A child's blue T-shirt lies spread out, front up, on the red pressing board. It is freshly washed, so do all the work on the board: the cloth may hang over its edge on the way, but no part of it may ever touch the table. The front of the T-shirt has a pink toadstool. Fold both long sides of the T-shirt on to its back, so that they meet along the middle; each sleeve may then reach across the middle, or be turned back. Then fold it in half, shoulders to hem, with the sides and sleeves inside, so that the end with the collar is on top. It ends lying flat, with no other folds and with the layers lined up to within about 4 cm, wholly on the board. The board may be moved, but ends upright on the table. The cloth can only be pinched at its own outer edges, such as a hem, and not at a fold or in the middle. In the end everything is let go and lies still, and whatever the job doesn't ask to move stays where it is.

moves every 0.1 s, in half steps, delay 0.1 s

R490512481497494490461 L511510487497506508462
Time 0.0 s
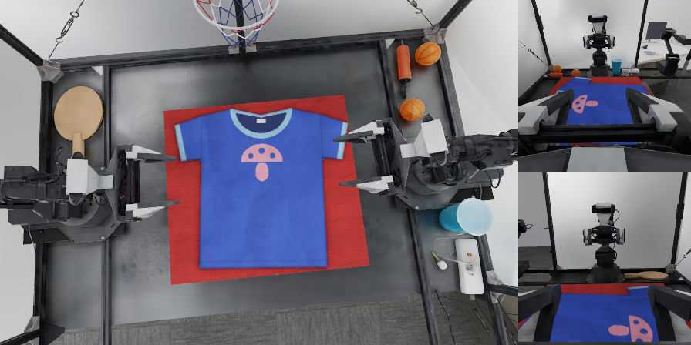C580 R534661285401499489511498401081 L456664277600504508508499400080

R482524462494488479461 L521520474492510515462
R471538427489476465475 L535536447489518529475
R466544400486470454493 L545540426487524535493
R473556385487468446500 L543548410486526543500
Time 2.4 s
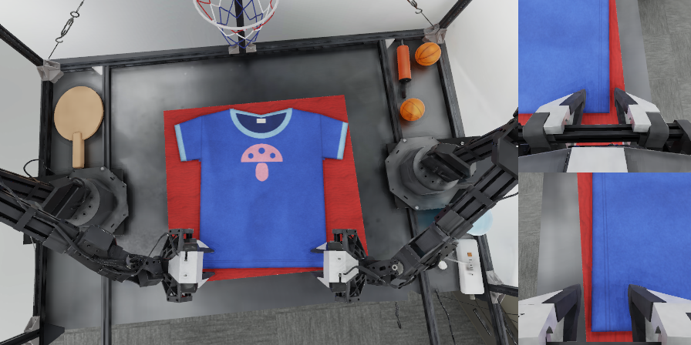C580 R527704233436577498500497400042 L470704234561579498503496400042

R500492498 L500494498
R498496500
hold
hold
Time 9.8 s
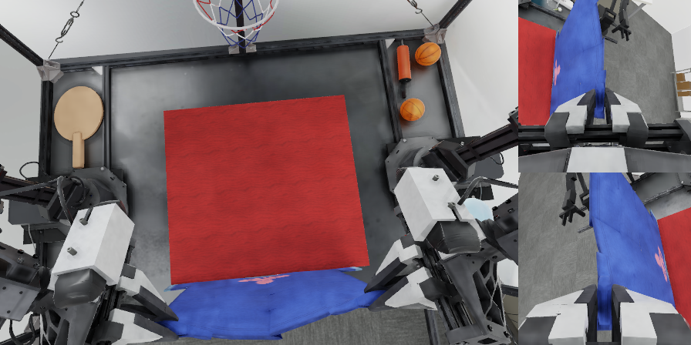C580 R528604229439563452505443418011 L474603223566565461509442419012

R499498490 L503506494
R498498496 L500502498
hold
hold
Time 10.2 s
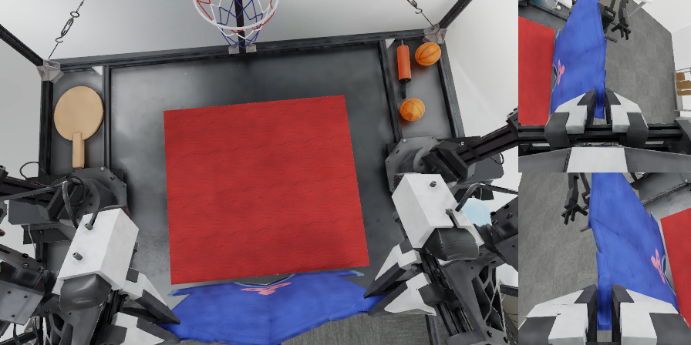C580 R528604228440563451506442418011 L474603223565565461509442419012

hold
hold
hold
hold
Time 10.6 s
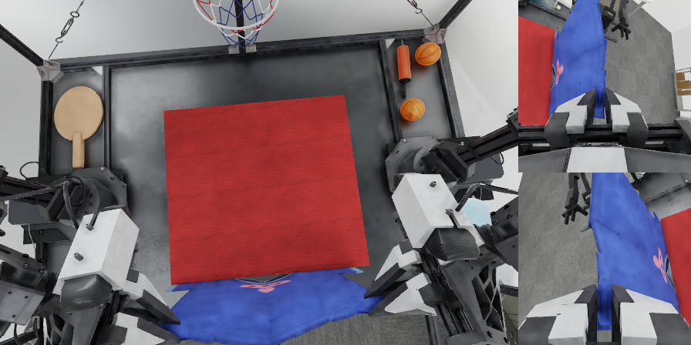C580 R528604228440563451506442418011 L474603223565565461509442419012

hold
hold
hold
hold
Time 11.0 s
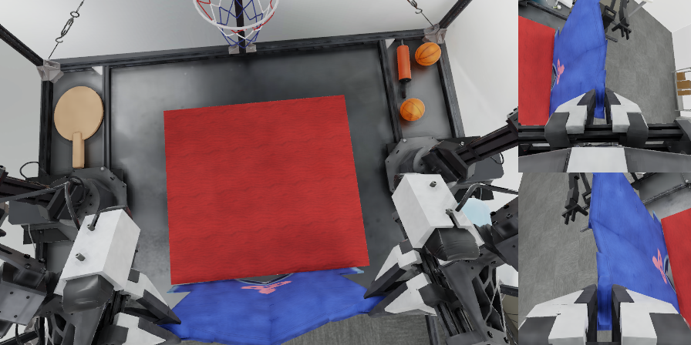C580 R528604228440563451506442419011 L474604223565565461509442419012

hold
R499498528 L497498530498500500490
R495500556498500500490 L494496558
R490498605496502500490 L494492606494498499490
R488498642492504499490 L489494636492498499490
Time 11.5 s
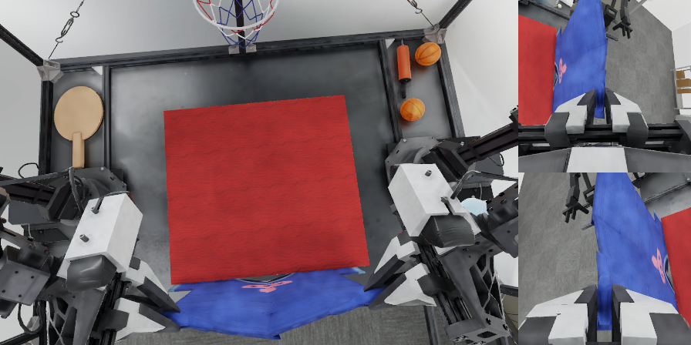C580 R527604235441563449508441419011 L473604230564565459508441419012

R487518653492504499490 L486514647490498499490
R489540650490504497490 L484534643490498499490
R494576626490502497490 L486568621488498499490
R496602606490500497490 L490594602488500499490
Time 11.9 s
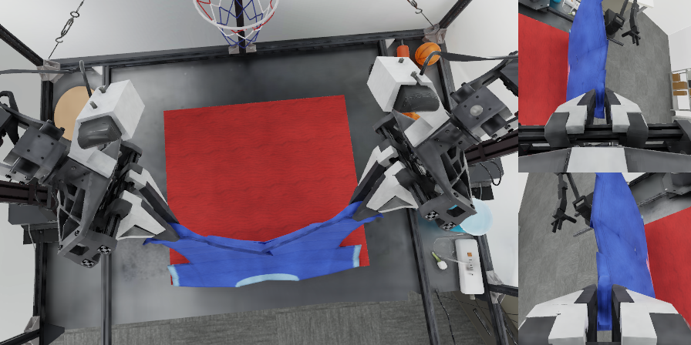C580 R525608259440561448506439421011 L471608254565563458509438422012

R497616594490500497490 L491608592488500499490
R495620594490502497490 L491612592490500499490
R492618598490502497490 L493610596490500499490
R494616598488502497490 L492608598490500499490
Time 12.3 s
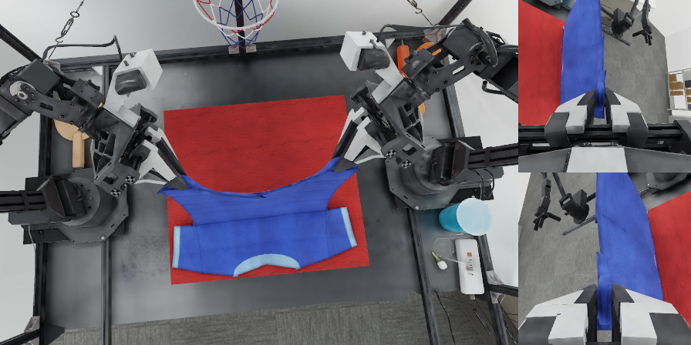C580 R524630279441559445507436424011 L469630274566561455508435425012

R494618598488502497490 L493610596490498499490
R495622594488502497490 L495614592490500499490
R493626590488502497490 L495618590488500499490
R495626588488500497490 L495618588488500499490
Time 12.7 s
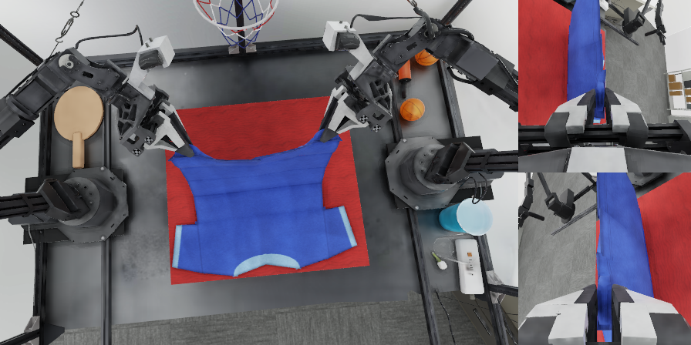C580 R523650296441557443507433426011 L467650291566559453508432427012

R494628586488500497490 L495620588488498499490
R496628586486502497490 L498620586488498499490
R496626586488502497490 L496618586490498499490
R498626586490502499490 L495618588490498499490
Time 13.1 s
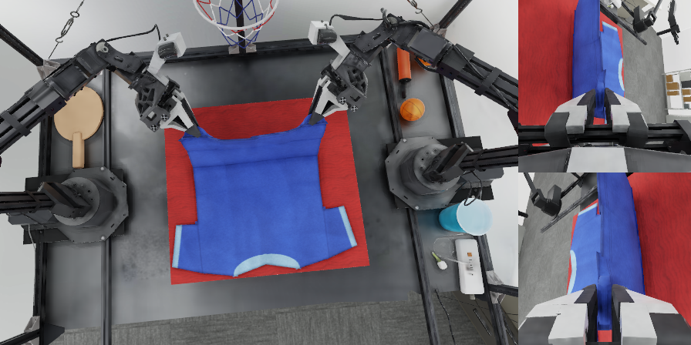C580 R522670310442556441507431428011 L466670304566557451508430429012

R498618580492502499490 L496608584492498497490
R499608574492502499490 L494602580494498497490
R498588562492502499490 L496582566
R499570554494502501490 L499566556
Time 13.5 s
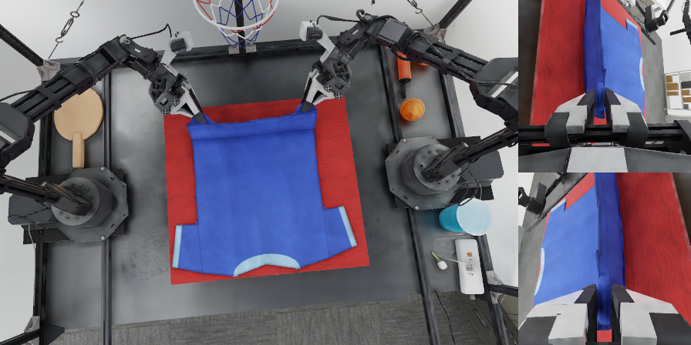C580 R521693325442555439506428430011 L464692320566556450509428431012

R498546538 L502542544
R499530528 L503526534
R500512516 L504508522
R503504508 L505496513
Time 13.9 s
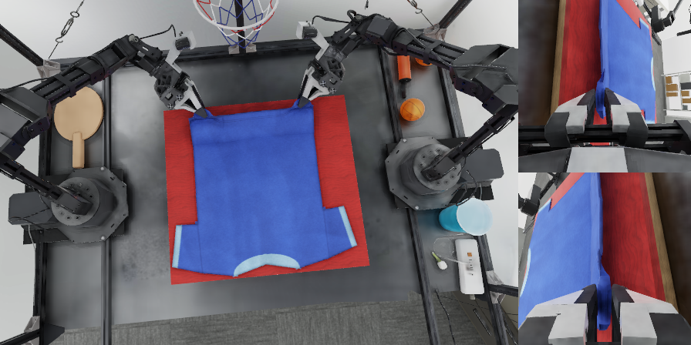C580 R520699330441553439506427431011 L464699325566555449509427432012

R506502505 L503492510
R506502503 L503492508
R506502503 L503492508
R506502503 L503492508
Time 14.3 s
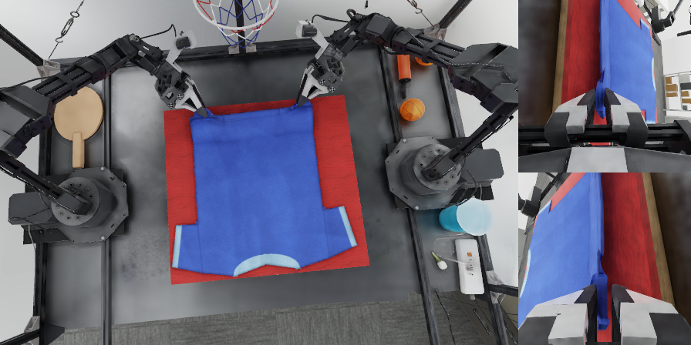C580 R520699331441553439506427432011 L464700325566555449509427432012

R504502500 L501492506
R504502498 L502494502
L502494502
hold
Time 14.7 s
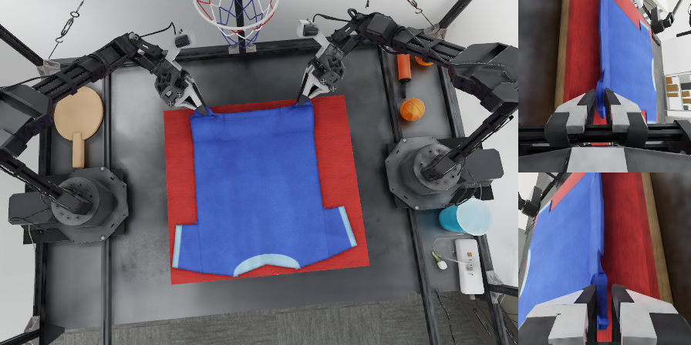C580 R520699331441552439507427431011 L464699326567555450508427432012

hold
hold
hold
R500502498500500498531 L500500500500500500531
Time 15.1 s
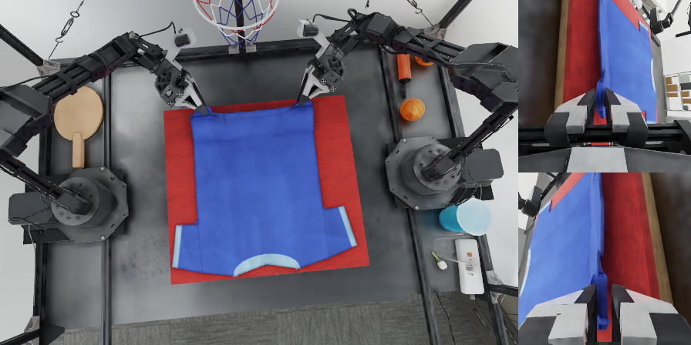C580 R520699331441552439507427432011 L464699326567554450508427432012

R500502500500500498531 L500500500500500500531
R498498500500500500523 L500500500500500500524
R496494500498502502505 L500500500500500500506
R496494500
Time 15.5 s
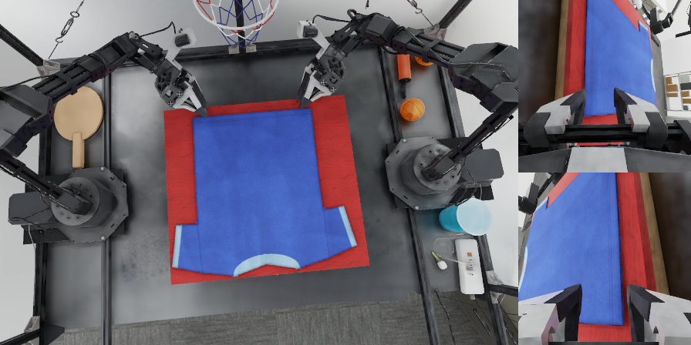C580 R521700331442554439506428431040 L464699326567554450508427432042

R498494498
R498496498
R513480511 L483484510
R528462527 L468466521
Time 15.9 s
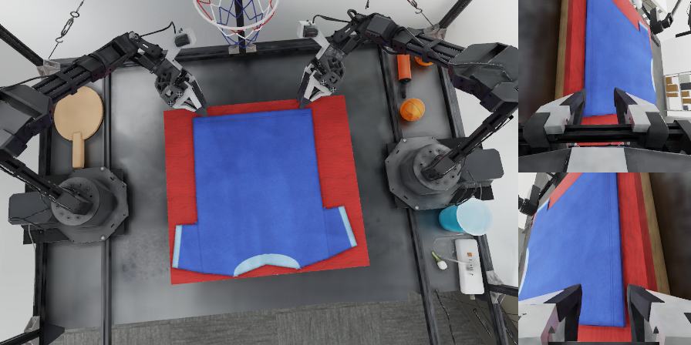C580 R521700331442553438506427432040 L464698326567554449507427432042

R541456488508500503500 L460460478506498501500
R548452442516500504500 L463458426514498499500
R543466394535498507500 L474472377532500499500
R537482373551498511500 L484486358548502501500
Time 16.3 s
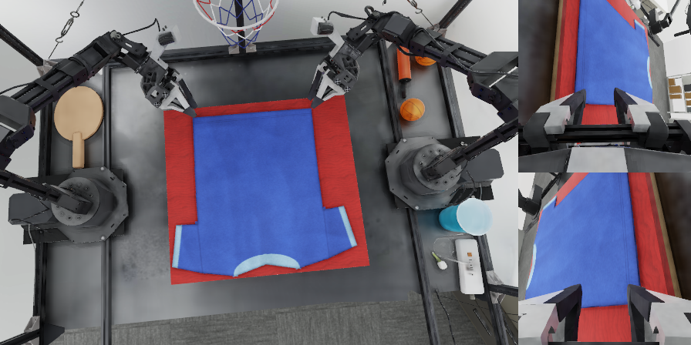C580 R529693324440556443506432427040 L457691319569558455509433426042

R530492362555498511500 L491498350552500501500
R530498362551498511500 L493506351550500501500
R527502366547498509500 L492512353546498501500
R527506368545500508500 L492514355544500500500
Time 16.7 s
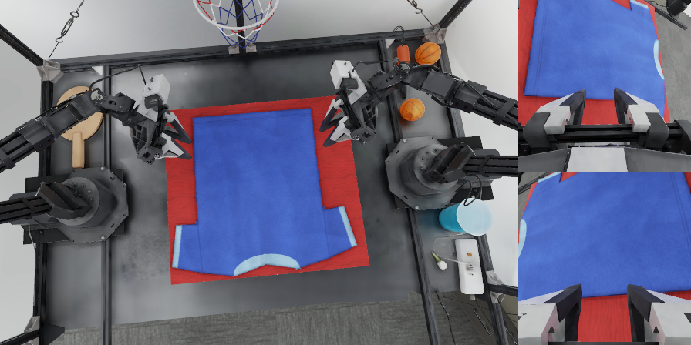C580 R534692300436568463510460409040 L457689292569569476509460409042

R526510376547498509500 L491520368544500502500
R516506415535496509500 L495516411536502502500
R510510441533494507500 L494520435534504503500
R504506454531500509500 L497516449532500499500
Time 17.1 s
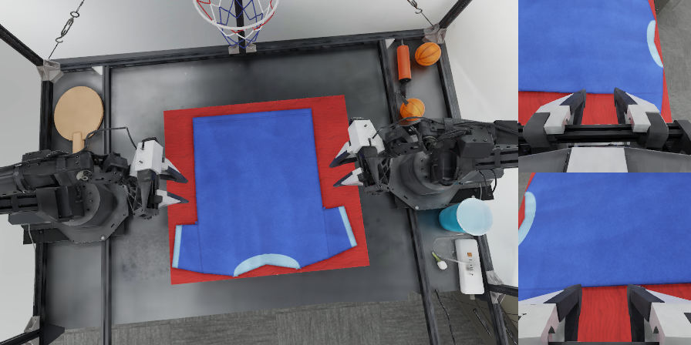C580 R539693282434572479508479402040 L455691273567574492512479403042

R506508434531494507500 L499520430532504499500
R502502436527490511500 L502516438528508497500
R503510426529490511500 L501520424530510497500
R499510452523492508500 L501522454524504500500
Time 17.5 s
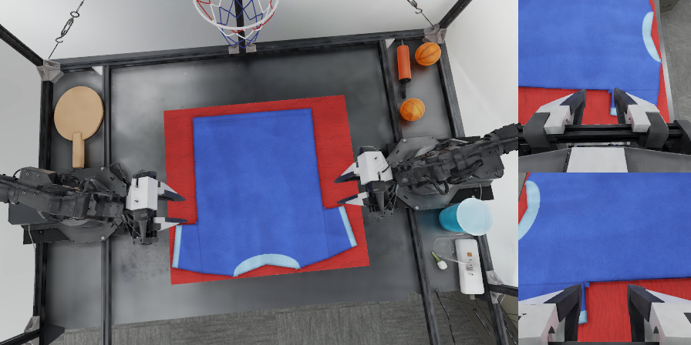C580 R541694273432572488507490401040 L455692263568573501513489401042

R501528452518488506500 L502540456518510502500
R497548466510496503500 L505556470510504501500
R499556474508496503500 L502566478508504501500
R498552482508492503500 L500564484508506501500
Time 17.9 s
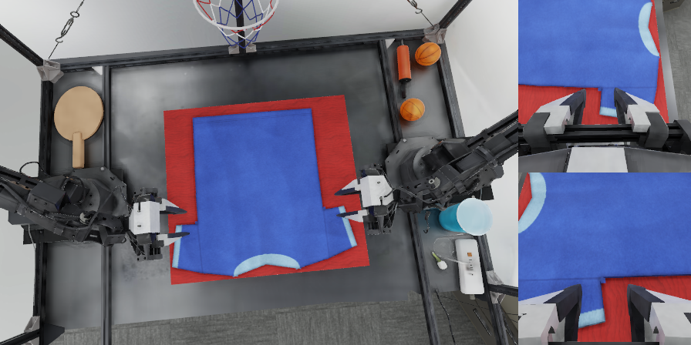C580 R541700266430571492508497400040 L455697256568573506513495401042

R495540491506492503500 L499550494508506501500
R497530494504494500500 L498540500506506503500
R497518494504494500500 L498528500506506503500
R496510496 L498520500504504502500
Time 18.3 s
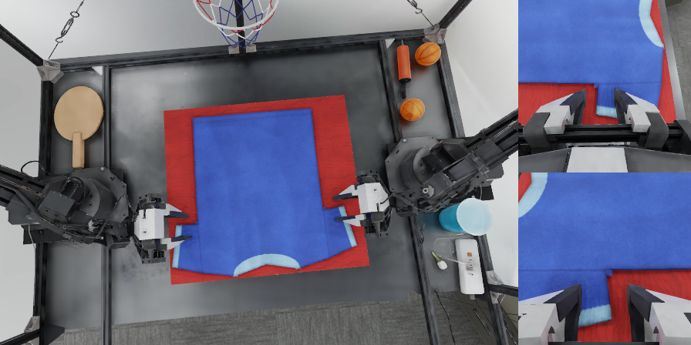C580 R542706264430571492510498401040 L455704255569572505511497401042

R496506498 L498516502
R496506498 L498514502
R496506498 L498514502
R496504498 L498514502
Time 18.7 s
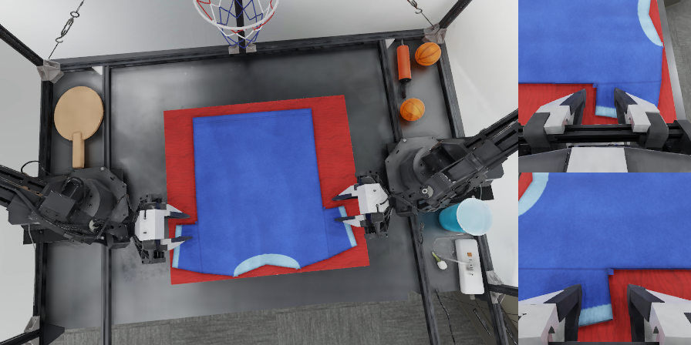C580 R541707264430571491511499401040 L455705255568573506511497401042

R496502498 L498510502
L498506500
L498504502
hold
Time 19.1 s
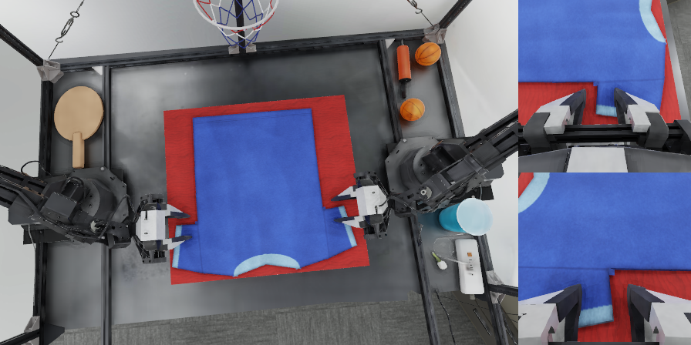C580 R541707264430571491512500401040 L455706255568573506510499401042

hold
hold
R496500500500502500460 L498500500500500500460
R494502499500502500460 L496502500500500500460
R494500499500500500473 L494502499502500500473
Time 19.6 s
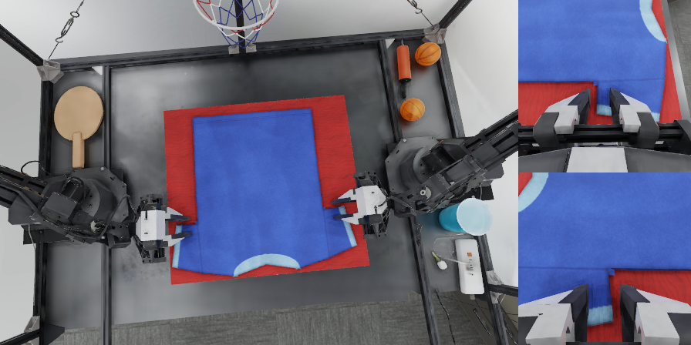C580 R541707264430571492511500401011 L455706255568573506510499401011

R498500498500500500489 L496500498500500500490
R498498498500500500489 L498500498500500500490
R498498498500500500489 L498500498500502500490
hold
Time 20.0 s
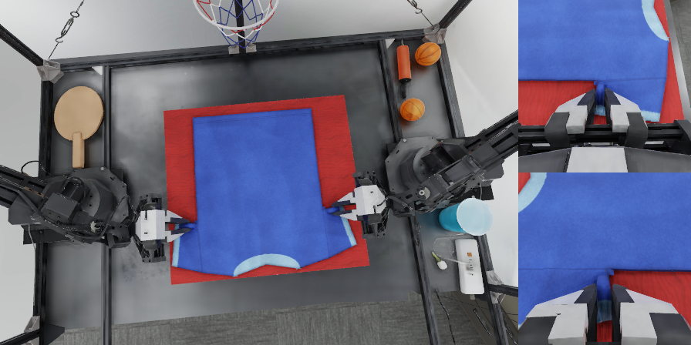C580 R540707264430571492511500401011 L454706255568573507511499401011

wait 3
R496474498 L504474498
R492448497 L508448499
R480414496 L526412499
R470394495 L538390500496496498490
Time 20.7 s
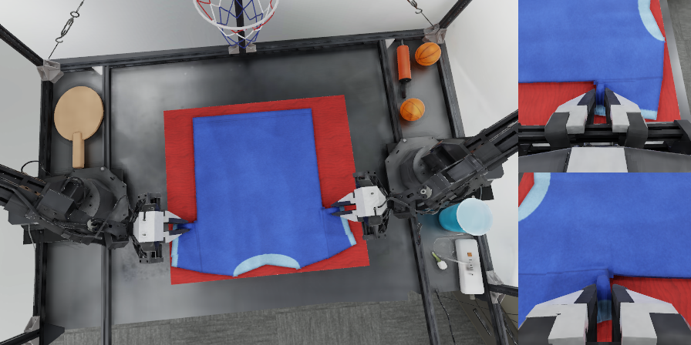C580 R539701263431572492513502401011 L455700255567574506508501400011

R452392495 L556386503494494497490
R438396494496502502490 L568388507494494495490
R418416492 L590410509496496496490
R403434488 L604430510
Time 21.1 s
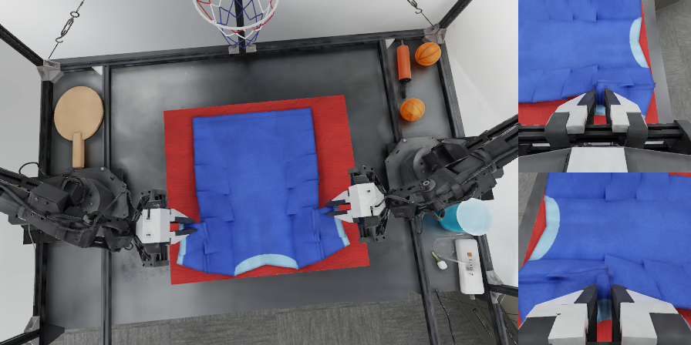C580 R529684262431572492513501401011 L466683255567574506508500400011

R391460487 L615452511496496498490
R385474487 L622466510496496496490
R397512488 L609504511496498496490
R410542491 L596534509496498496490
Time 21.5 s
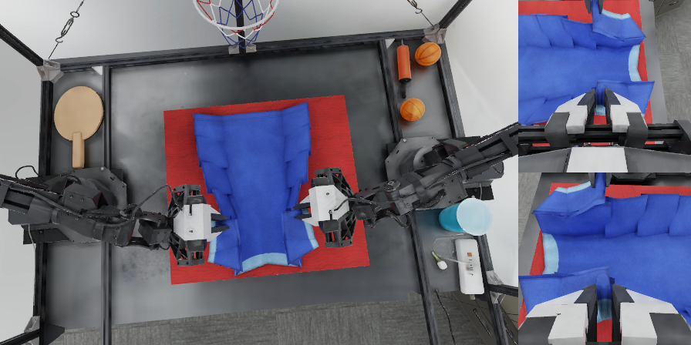C580 R510681260432573493512501401011 L484681256566575506509500400011

R444572493 L563564508496498496490
R470586495 L538580506499498494490
R492584497 L516578504
R502578502 L506572503
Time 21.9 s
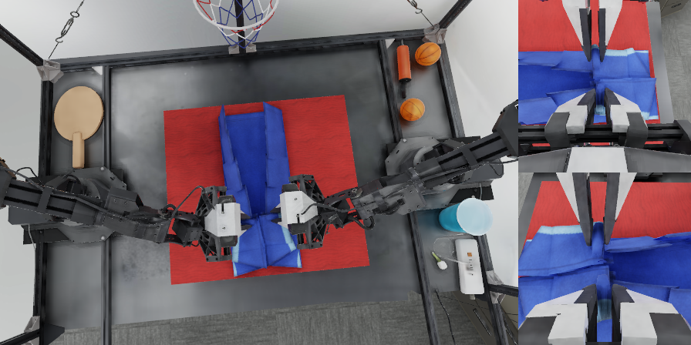C580 R502696259431572492511500401011 L492695257567574506511499401011

R504556502 L504552504
R504542502 L502536502
R504522502 L502516504
R506508505 L502504504
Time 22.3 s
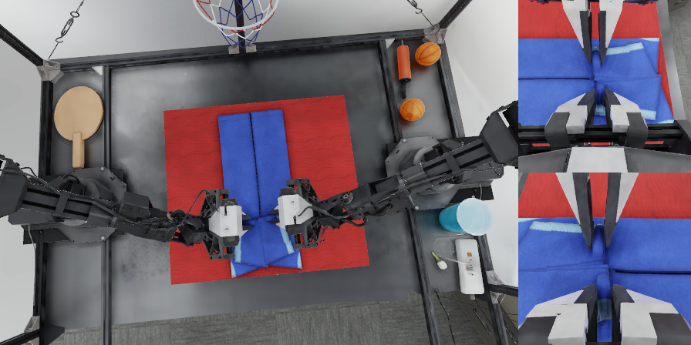C580 R502704259431571492512500401011 L492704257567574506510500400011

R506500505 L502496504
R504498502 L502494504
R506500503 L504494504
R506500503 L502494504
R504498502 L502494504
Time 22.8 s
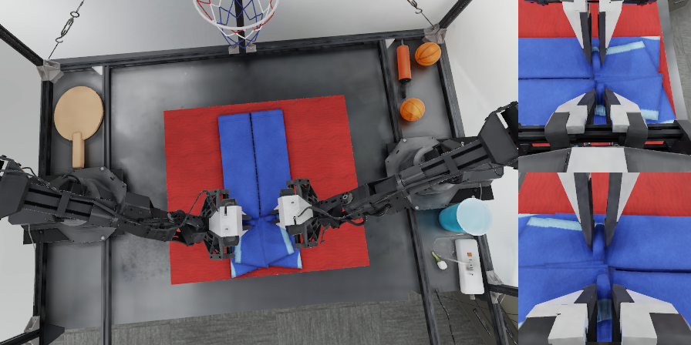C580 R502705259431572492512501401011 L492704257567574506510500400011

R502494502 L502494502
R502494500 L502494502
R500494500 L502494500
R500494500 L500496498
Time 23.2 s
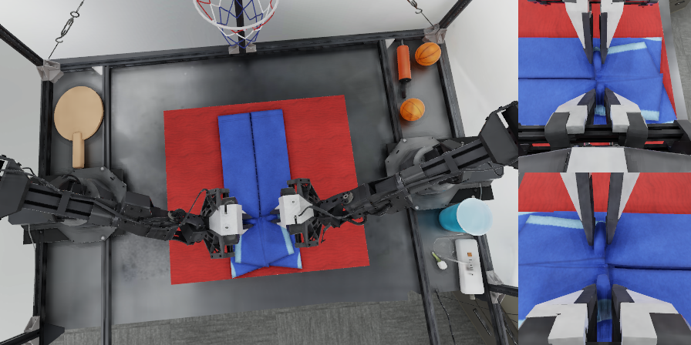C580 R503705260431572492512500401011 L492704258567574507511499401011

R498496500
L500496498
L500496498
hold
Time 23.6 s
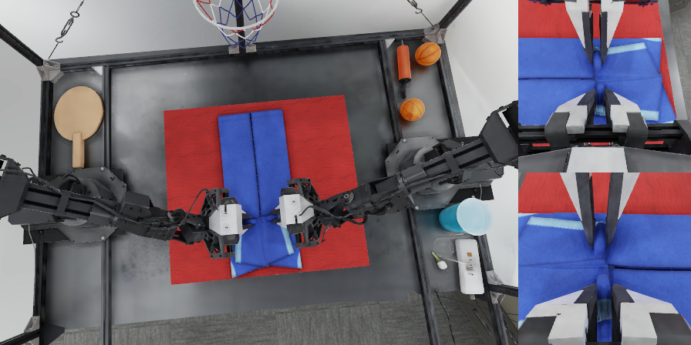C580 R503705260430571492512500401011 L492703258568573507511499401011

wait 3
R500500500500500500521 L500500500500500500522
R500500502498502500521 L500500500500500500522
R500500500500500500516 L500500500500500500516
hold
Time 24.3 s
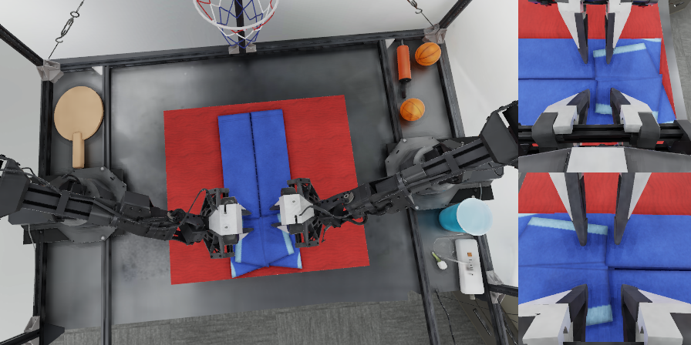C580 R503705260430571492512500401030 L493703258568573507511499401032

hold
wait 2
R518476502 L482476496
R538452502 L464452494
R549440455495510506500 L463442446497490494500
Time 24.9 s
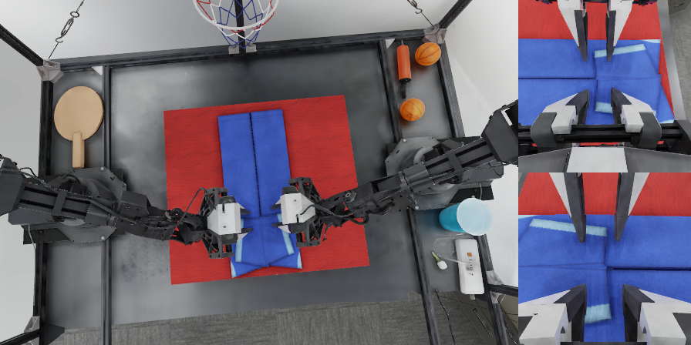C580 R504702260430571492511500401031 L491701258568573507511499401032

R552444403491520509500 L468448400495478487500
R542464357493522513500 L488464360498474478500
R525474348494526520500 L504474352503470472500
R511516385501518514500 L513516389506480480500
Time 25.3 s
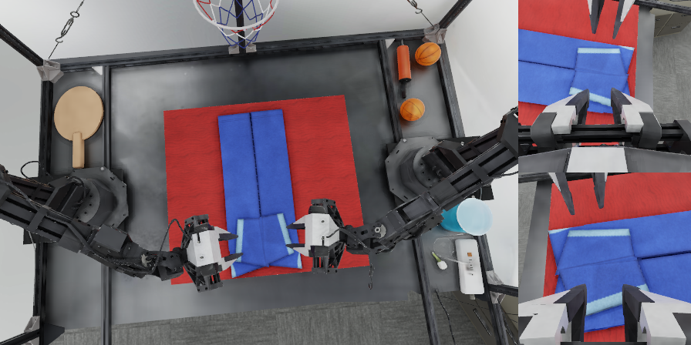C580 R512693242424566500493491401031 L487692237574566516529491405032

R506548418505508509500 L513546425507490489500
R498558460506502505500 L513560471507494495500
R496558483 L509556491506498499500
R499542490 L506542499
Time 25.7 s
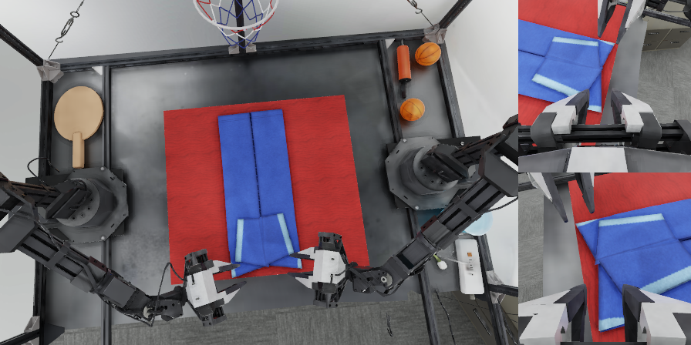C580 R512700232422563503489491401031 L488699228576562520533490406032

R502536496506496501500 L502536504
R504524496504496498500 L499526506
R504516496 L497518506
R504512500 L497512506
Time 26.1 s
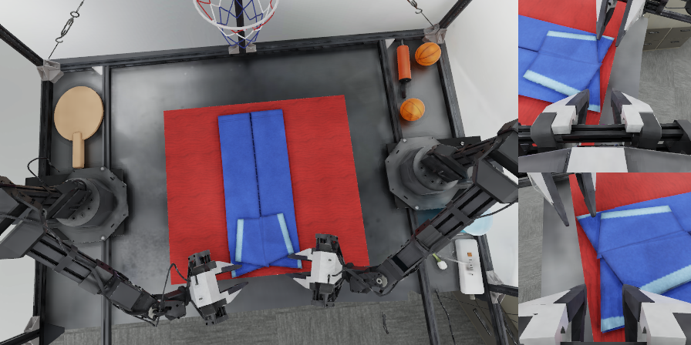C580 R512704231422562502490491401031 L488703227576561520533490406032

R504512502 L497510506
R504510502 L499510508
R504510502 L499510508
R502508500 L497508506
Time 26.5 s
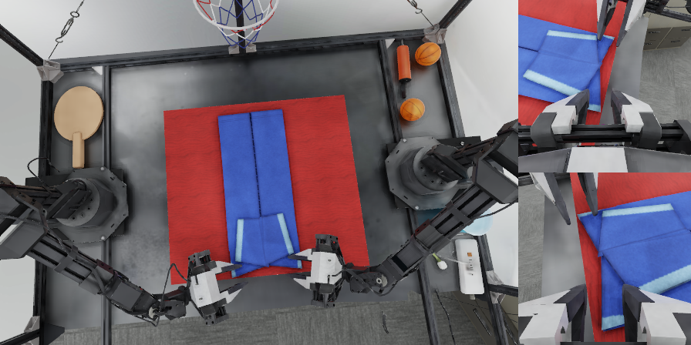C580 R512705231422562502490491401031 L488704227576561521533491406032

R502504500 L498506504
hold
hold
hold
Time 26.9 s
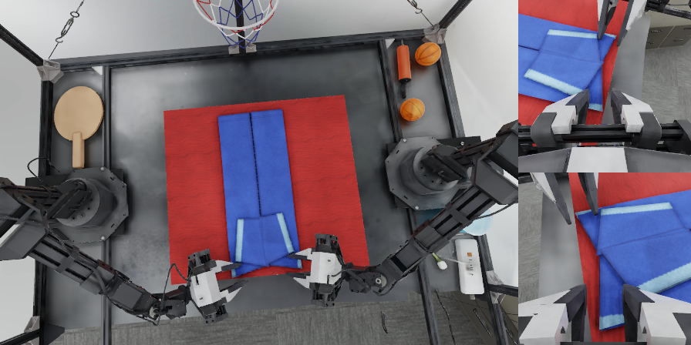C580 R512705232422562503490492401031 L488705228576561522533492406032

hold
hold
hold
hold
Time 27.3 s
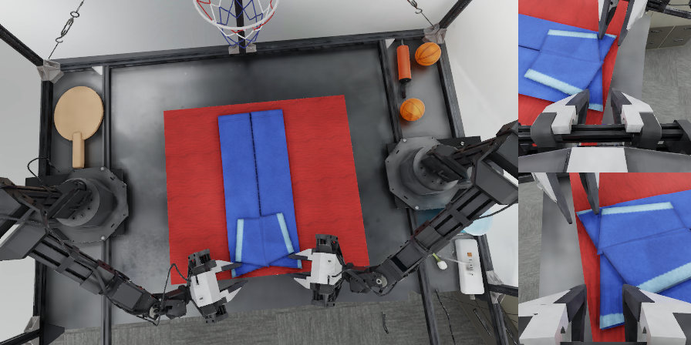C580 R512705231422562503491492401031 L488705228576561522533493406032

hold
hold
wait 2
R504500496500500500468 L502502500500500500468
R506502497500500500468 L504500500500500498468
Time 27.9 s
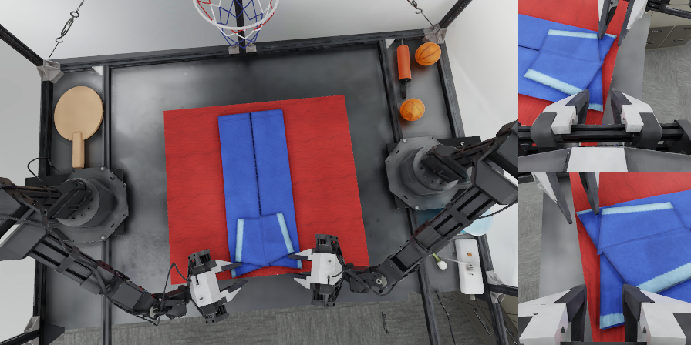C580 R512705231422562503491493401017 L488705228576561522533493406018

R504502496500500500482 L504500500500500500482
R504502498500500500490 L502500500500500500489
R502502500500502500490 L502498500498500500489
R502502500500500500490 L502498500498500500489
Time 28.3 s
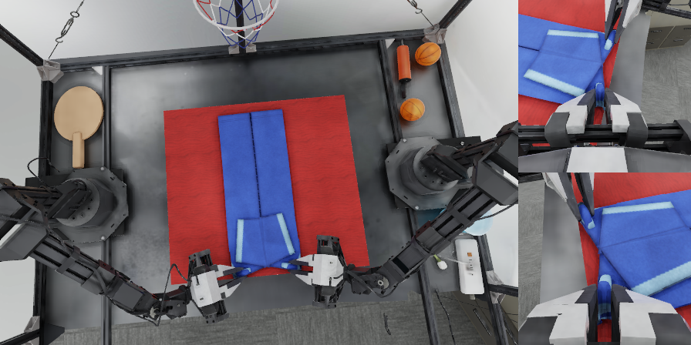C580 R513705231422562503491493401010 L488705228576561521533493406011

R500502500
hold
hold
hold
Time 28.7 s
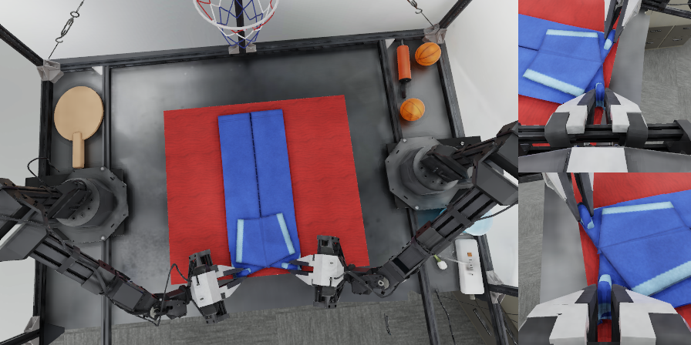C580 R513705231422562503491493401010 L488705228576561521532492406011

hold
hold
hold
hold
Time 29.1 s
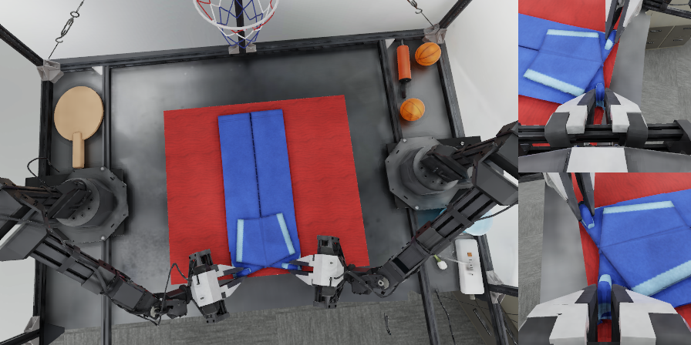C580 R513705231422562503491493401010 L488705228576561521533492406011

hold
R499474506501498494490 L500474504499502508490
R499448510499496486490 L499446508497506514490
R494398522496494482490 L500402522492508519490
R488362537492496479490 L499372532488510523490
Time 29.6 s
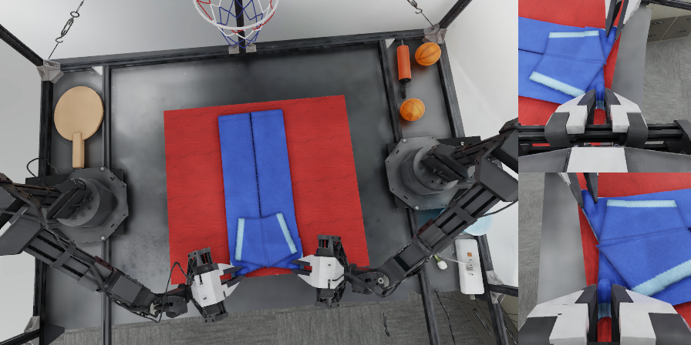C580 R515701232428569502496498400010 L488699230571568519529497404011

R487348553487496485490 L499358550486510517490
R488348565485496490490 L496358560487508509490
R488356577486494495490 L495368572487508505490
R488362585488494497490 L492374578488508503490
